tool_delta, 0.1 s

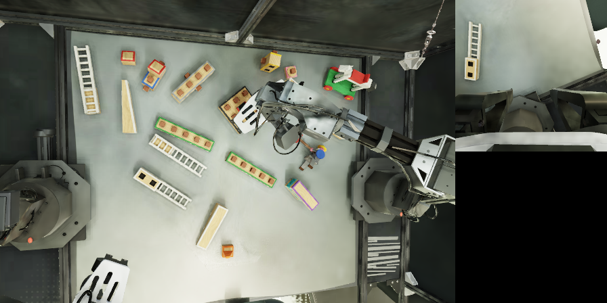R 216 660 88, -1 100 0, 77 1 64, 15. L -107 514 -247, 1 100 -5, -41 -4 -91, 50. Camera 711, 24 97 -4, 97 -24 0

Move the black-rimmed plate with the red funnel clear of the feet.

R499500501500500500521 L500500500500500500501
